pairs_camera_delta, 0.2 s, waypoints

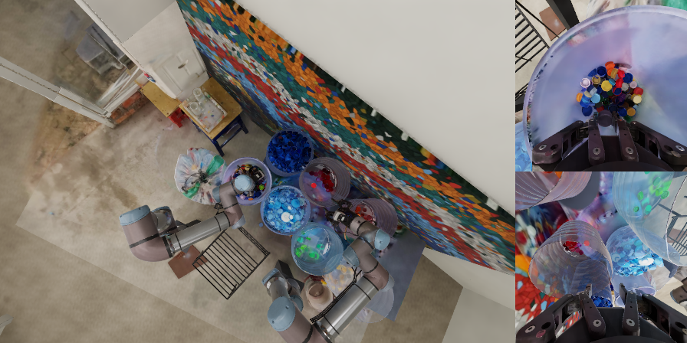R 366 172 1201, -46 -37 81, -74 66 -12, 59. L -38 82 1385, 10 10 99, -16 -98 11, 31. Camera 1569, 0 -9 -100

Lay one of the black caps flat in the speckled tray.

R: position x=-22 y=-7 z=+2 rotation rx=+1.4 ry=-1.3 rz=-3.3 grip=-1 | L: position x=-7 y=-11 z=-22 rotation rx=+1.5 ry=-2.7 rz=-7.8 grip=-31
